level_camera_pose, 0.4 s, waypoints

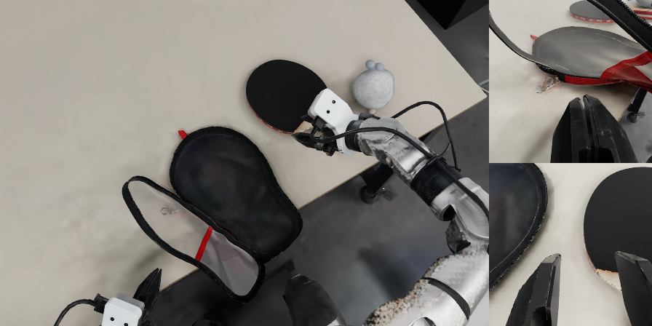R 102 770 344, -70 60 40, 51 1 86, 33. L -134 739 84, 34 31 89, 93 1 -36, 0. Camera 844, 0 94 34, 100 0 0
R526692336430560540551501586033 L466685271534531589593501464000

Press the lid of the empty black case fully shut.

R526692336430560540551501586034 L487677296535535587593500463000
